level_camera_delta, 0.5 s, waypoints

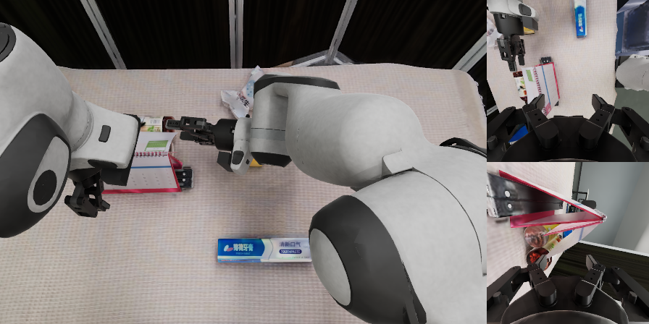R -156 741 372, -96 21 20, -23 -97 -11, 74. L -222 544 181, -2 100 -1, -11 -1 -99, 85. Camera 853, 0 93 36, 100 -1 0

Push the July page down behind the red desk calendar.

R560462491499497501511
